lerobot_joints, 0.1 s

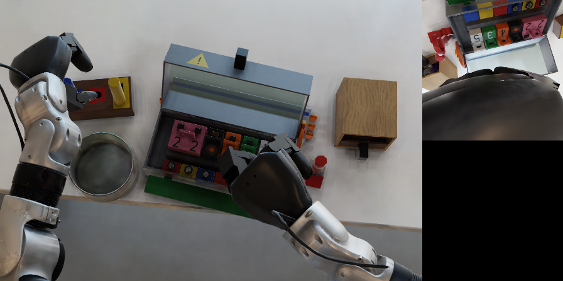R joints -25 -47 47 -33 -85 9 16, 289 -33 171, 58 6 -81, 25 94 24, 0, tips -28 81 130, -25 84 122, -56 38 53. L joints -50 42 -27 27 17 39 -24, 404 220 129, 12 -56 -82, 97 25 -3, 34, tips 30 60 129, 31 102 125, 58 42 50. Camera 44 21 1020, 30 2 -95, 5 -100 0
{"right_j1.pos": -25.5, "right_j2.pos": -46.9, "right_j3.pos": 47.2, "right_j4.pos": -33.4, "right_j5.pos": -85.5, "right_j6.pos": 9.5, "right_j7.pos": 15.5, "right_grip.pos": 0, "right_thumb_x.pos": -28.1, "right_thumb_y.pos": 80.7, "right_thumb_z.pos": 129.5, "right_index_x.pos": -24.8, "right_index_y.pos": 84.2, "right_index_z.pos": 121.8, "right_middle_x.pos": -56.1, "right_middle_y.pos": 38.2, "right_middle_z.pos": 52.9, "left_j1.pos": -50.4, "left_j2.pos": 42.4, "left_j3.pos": -27.3, "left_j4.pos": 26.6, "left_j5.pos": 16.7, "left_j6.pos": 39.3, "left_j7.pos": -24.2, "left_grip.pos": 36, "left_thumb_x.pos": 29.6, "left_thumb_y.pos": 60.3, "left_thumb_z.pos": 128.6, "left_index_x.pos": 31.0, "left_index_y.pos": 102.1, "left_index_z.pos": 125.4, "left_middle_x.pos": 58.3, "left_middle_y.pos": 42.4, "left_middle_z.pos": 50.4}

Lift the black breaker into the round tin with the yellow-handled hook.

{"right_j1.pos": -25.5, "right_j2.pos": -46.9, "right_j3.pos": 47.2, "right_j4.pos": -33.4, "right_j5.pos": -85.5, "right_j6.pos": 9.5, "right_j7.pos": 15.5, "right_grip.pos": 0, "right_thumb_x.pos": -28.0, "right_thumb_y.pos": 81.0, "right_thumb_z.pos": 129.4, "right_index_x.pos": -24.9, "right_index_y.pos": 84.4, "right_index_z.pos": 121.9, "right_middle_x.pos": -56.1, "right_middle_y.pos": 38.3, "right_middle_z.pos": 52.9, "left_j1.pos": -51.3, "left_j2.pos": 41.7, "left_j3.pos": -29.5, "left_j4.pos": 25.5, "left_j5.pos": 18.2, "left_j6.pos": 38.2, "left_j7.pos": -24.1, "left_grip.pos": 42, "left_thumb_x.pos": 29.6, "left_thumb_y.pos": 60.6, "left_thumb_z.pos": 128.5, "left_index_x.pos": 31.0, "left_index_y.pos": 102.1, "left_index_z.pos": 125.4, "left_middle_x.pos": 58.3, "left_middle_y.pos": 42.4, "left_middle_z.pos": 50.3}
